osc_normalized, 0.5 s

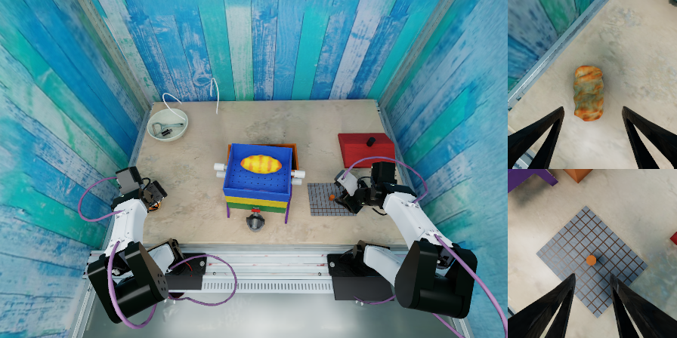R 225 -275 60, 36 35 -87, 71 -71 1, 43. L 218 430 67, 40 30 -87, 65 -76 4, 80. Camera -108 22 852, 49 3 -87, 1 -100 -2

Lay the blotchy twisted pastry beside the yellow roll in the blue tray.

[0.000, 0.000, 0.000, 0.000, 0.000, 0.000, 0.03, 0.001, -0.005, -0.002, -0.003, -0.002, -0.008, -0.77]
